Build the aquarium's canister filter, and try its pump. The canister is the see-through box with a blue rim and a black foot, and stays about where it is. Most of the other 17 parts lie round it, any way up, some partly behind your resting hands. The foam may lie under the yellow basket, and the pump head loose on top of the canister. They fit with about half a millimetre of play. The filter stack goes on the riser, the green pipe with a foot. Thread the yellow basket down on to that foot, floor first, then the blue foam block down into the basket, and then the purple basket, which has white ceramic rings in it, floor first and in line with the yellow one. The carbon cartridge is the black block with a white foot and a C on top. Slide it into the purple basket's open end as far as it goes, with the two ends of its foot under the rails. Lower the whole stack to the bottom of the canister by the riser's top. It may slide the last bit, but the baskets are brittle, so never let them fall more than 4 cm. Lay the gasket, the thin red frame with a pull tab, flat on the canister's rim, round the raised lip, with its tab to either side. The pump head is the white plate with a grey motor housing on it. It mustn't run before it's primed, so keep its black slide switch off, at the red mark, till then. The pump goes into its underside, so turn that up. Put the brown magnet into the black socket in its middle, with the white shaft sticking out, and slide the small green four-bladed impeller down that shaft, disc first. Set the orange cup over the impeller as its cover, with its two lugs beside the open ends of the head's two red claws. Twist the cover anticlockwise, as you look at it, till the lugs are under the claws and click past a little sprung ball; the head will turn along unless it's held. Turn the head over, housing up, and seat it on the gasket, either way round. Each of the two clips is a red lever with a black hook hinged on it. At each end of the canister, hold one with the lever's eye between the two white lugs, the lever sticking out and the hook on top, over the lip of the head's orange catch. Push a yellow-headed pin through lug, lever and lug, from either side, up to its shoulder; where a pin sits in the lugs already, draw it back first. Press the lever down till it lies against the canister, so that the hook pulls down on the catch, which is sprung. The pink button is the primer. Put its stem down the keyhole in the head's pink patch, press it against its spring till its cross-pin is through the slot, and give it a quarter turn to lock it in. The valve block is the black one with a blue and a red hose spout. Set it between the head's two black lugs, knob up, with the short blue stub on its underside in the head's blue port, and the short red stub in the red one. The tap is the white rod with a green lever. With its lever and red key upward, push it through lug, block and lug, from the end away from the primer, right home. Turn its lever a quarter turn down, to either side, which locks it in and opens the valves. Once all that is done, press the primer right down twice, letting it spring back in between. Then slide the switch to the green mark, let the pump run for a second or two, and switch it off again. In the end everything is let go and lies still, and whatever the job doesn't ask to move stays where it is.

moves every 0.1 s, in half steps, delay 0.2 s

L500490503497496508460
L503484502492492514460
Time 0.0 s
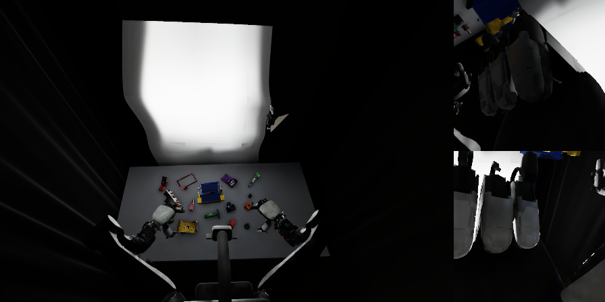C552 R547773353424565495530527409095 L443774346586551494521476595095

L514482508490484520461
L522486514490480523479
L542494507487482518490
L556500499485486514500
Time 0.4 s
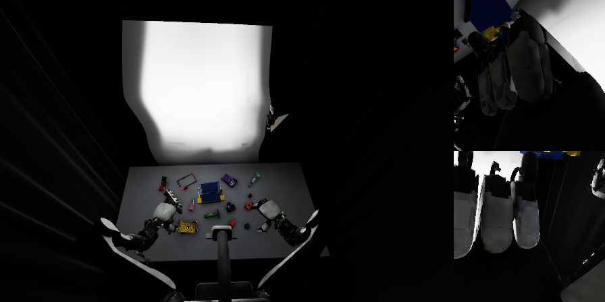C552 R547773353424565495530527409095 L443771349577564500515481597049

L565504497484488508500
L570506498486490505500
L574510501486490505500
L579510502486490505500
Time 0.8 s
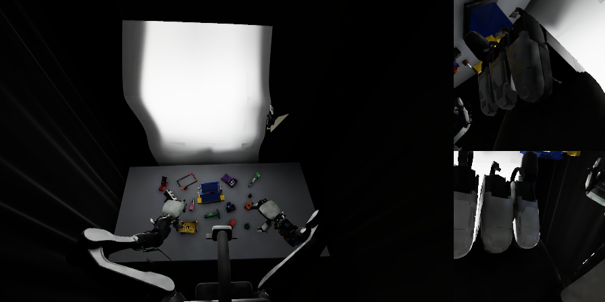C552 R547773353424565495530527409095 L449771351568573503509488599047

L582512504484488508500
L582516507484486511500
L564514501489492502500
L559514495489496504500
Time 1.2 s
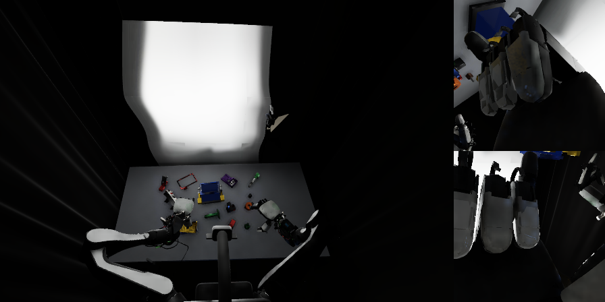C552 R547773353424565495530527409095 L459773354559581503501495600047

L546514495488494513500
L552512497488494513500
L550510493490498507500
L536514492491498506500
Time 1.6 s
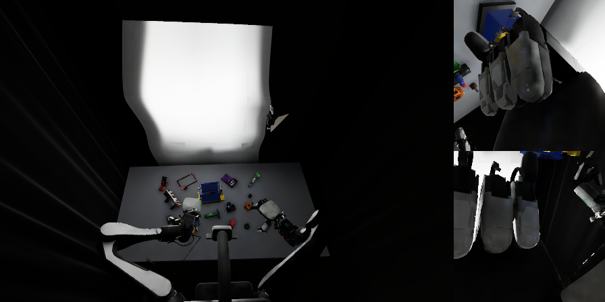C552 R547773353424565495530527409095 L468776354551586500495503600047

L521516496492496507500
L512518497494494508500
L515516496495496506500
L516516495495498506500
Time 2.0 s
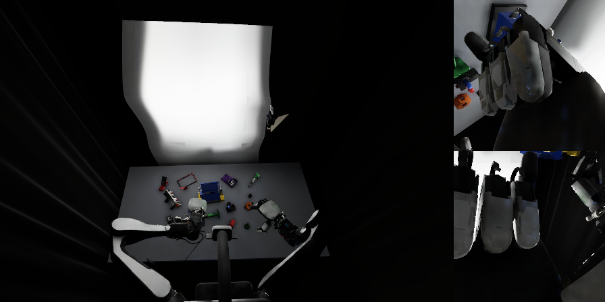C552 R547773353424565495530527409095 L471778353547588498491507599047

L515516496494498508500
L515512496496498505500
L514506498
L512502497
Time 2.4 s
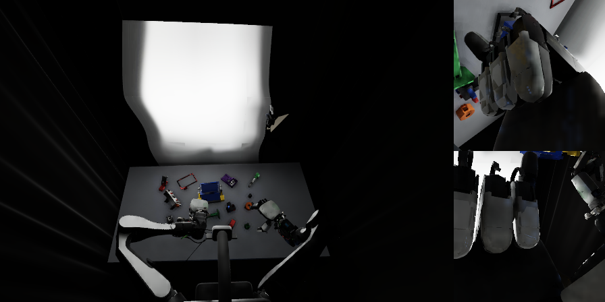C552 R547773353424565495530527409095 L471781353541591497487510599047

L508500499
L508500499
L507500498
L507500498
L507500498
L506500499
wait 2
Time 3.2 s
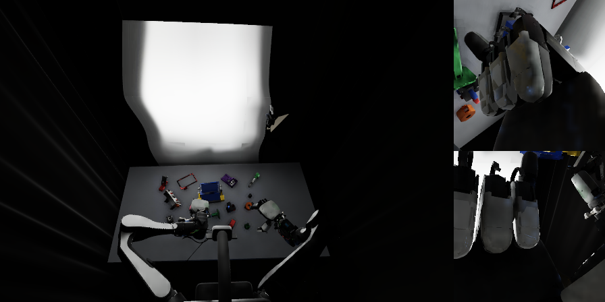C552 R547773353424565495530527409095 L472781353541591496487510599047

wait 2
L510490507503500502486
L520480517506498502486
L540496530509498502490
L551516539509498502500
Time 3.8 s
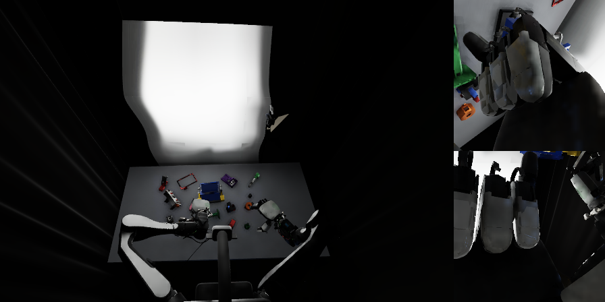C552 R547773353424565495530527409095 L474780354541591498487508599037

L549524532507498500500
L543534520504498501500
L529538515506498502500
L523538513
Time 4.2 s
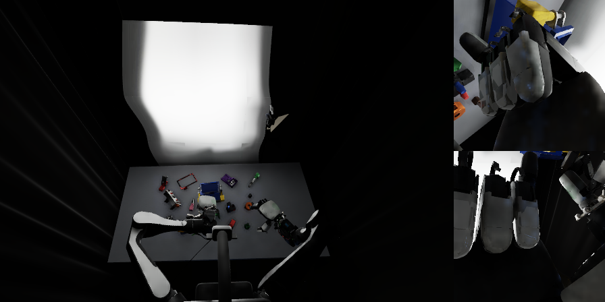C552 R547773353424565495530527409095 L482782361541591503485503599034

L518530509
L512518507503500502500
L509518502
L507518500
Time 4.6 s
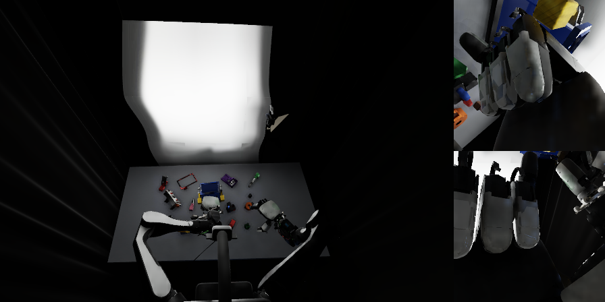C552 R547773353424565495530527409095 L486788363540591506484501599034

L504520501
L503518500
L503516500
L504516498
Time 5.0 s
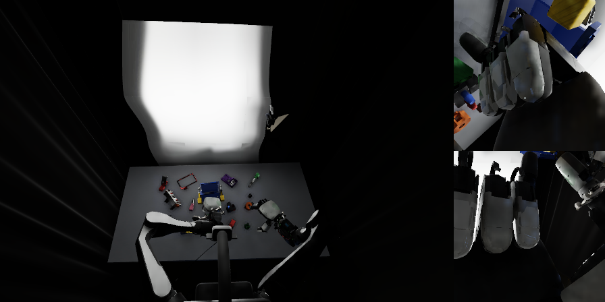C552 R547773353424565495530527409095 L487791363540591507484499599034

L503514500
L500508500498502499467
L500504500498502499467
L497502500500500500480
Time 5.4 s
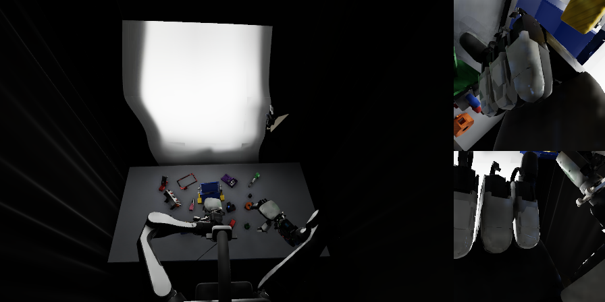C552 R547773353424565495530527409095 L488793363540591507484500599028

L494500501502498501489
L496500502500498500489
L496500502500500500489
hold
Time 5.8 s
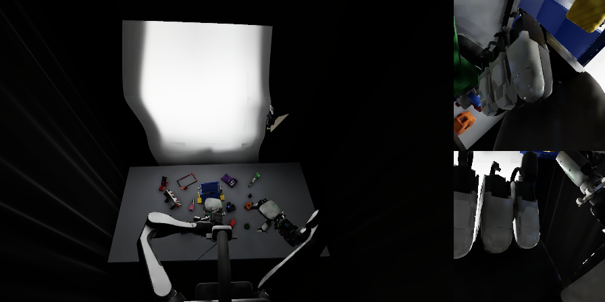C552 R547773353424565495530527409095 L488794363541591506485500599015

hold
hold
hold
hold
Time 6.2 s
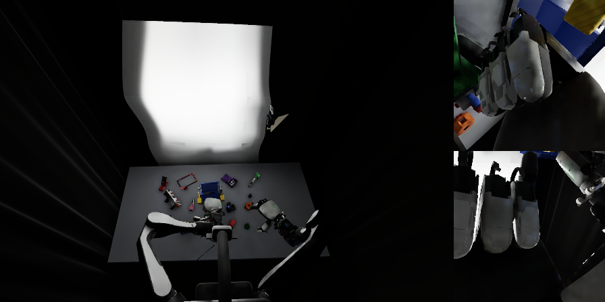C552 R547773353424565495530527409095 L488794363541591506485500599015

L499470502
L498440503501500498490
L498448506
L500446507506500495490
L499440502506502492490
L500422503508504489490
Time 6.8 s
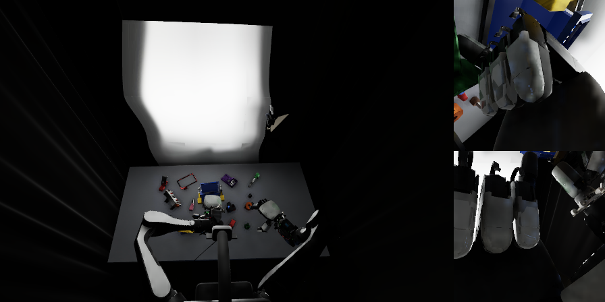C552 R547773353424565495530527409095 L488785364542591507485499599015

L498446506508504493490
L496450505509504494490
L498440503512506491490
L501434506514508491490
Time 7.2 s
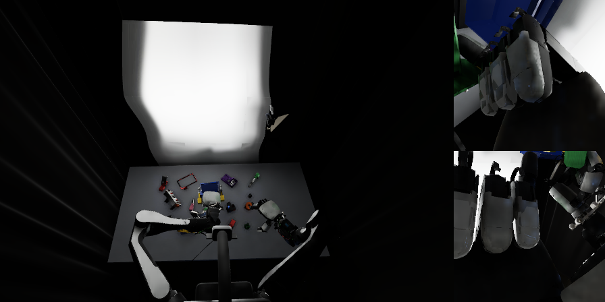C552 R547773353424565495530527409095 L488774365547588511487495599015

L500432517520510493490
L499436522525514494490
L501442528528518499490
L501452536532520504490
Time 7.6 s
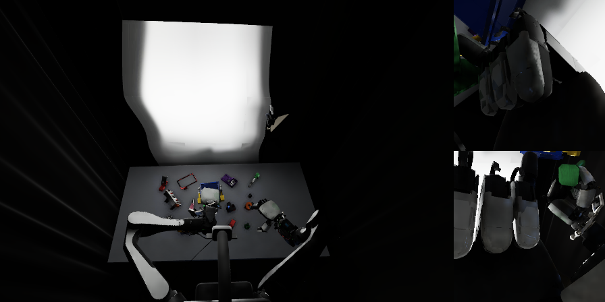C552 R547773353424565495530527409095 L488763367552584517492485599015

L503458535532520507490
L507460530532522507490
L509460524531524509490
L509462522532524511490
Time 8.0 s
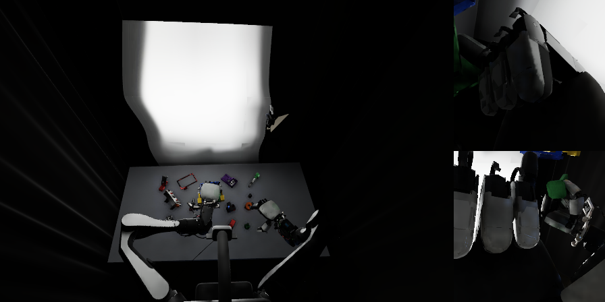C552 R547773353424565495530527409095 L489753373553581527506465593015

L510464517532524514490
L509464514531524516490
L511466508530524517490
L511468506530524517490
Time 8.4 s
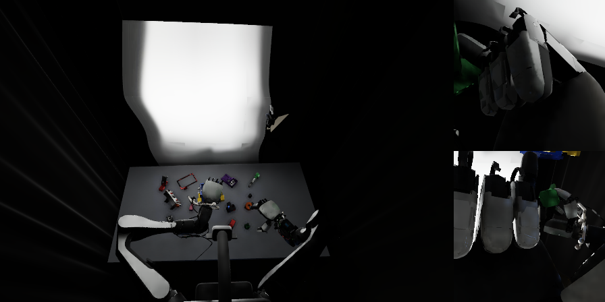C552 R547773353424565495530527409095 L491746377551578535524447582015

L513472500527524518490
L512474497528524519490
L512476494527522521490
L513480490526522522490
